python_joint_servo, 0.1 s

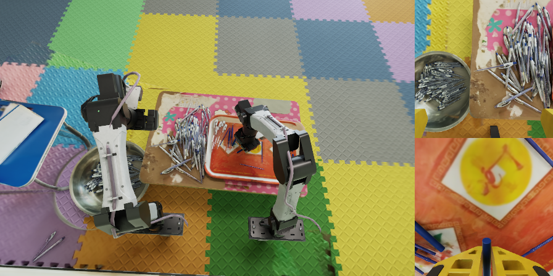R joints 20 111 77 -59 0 75, 320 -113 46, -4 0 -100, -82 -57 4, 6. L joints 13 76 98 -84 7 12, 273 274 317, 48 -1 -88, -1 -100 1, 94. Camera -132 35 984, 46 1 -89, 4 -100 1
right.servo_j([0.342, 1.929, 1.339, -1.024, 0.001, 1.310])
right.gripper.move(0.006)
left.servo_j([0.233, 1.333, 1.706, -1.460, 0.131, 0.216])
left.gripper.move(0.094)

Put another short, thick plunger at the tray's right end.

right.servo_j([0.329, 1.897, 1.356, -1.029, 0.006, 1.297])
right.gripper.move(0.000)
